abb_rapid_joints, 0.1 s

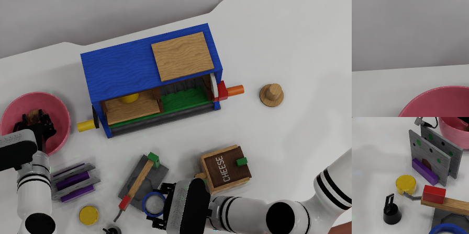R joints 66 103 -5 95 -7 -39 -84, 268 77 72, 33 57 -75, 87 -50 0, 50. L joints -31 -101 -32 -48 45 25 55, 531 281 50, 83 1 -56, 1 -100 -1, 31. Camera 179 64 947, 28 -9 -96, -30 -95 0
T_ROB_R: MoveAbsJ [65.8,103.2,-4.8,95.4,-6.6,-39.1,-84.4], vmax, fine, tool0;
T_ROB_R: g_MoveTo 49.7;
T_ROB_L: MoveAbsJ [-30.9,-101.1,-31.7,-48.3,45.1,25.3,55.0], vmax, fine, tool0;
T_ROB_L: g_MoveTo 31.0;

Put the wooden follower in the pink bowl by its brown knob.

T_ROB_R: g_MoveTo 37.9;
T_ROB_L: MoveAbsJ [-30.5,-101.0,-31.2,-48.8,44.3,24.9,55.5], vmax, fine, tool0;
T_ROB_L: g_MoveTo 31.4;
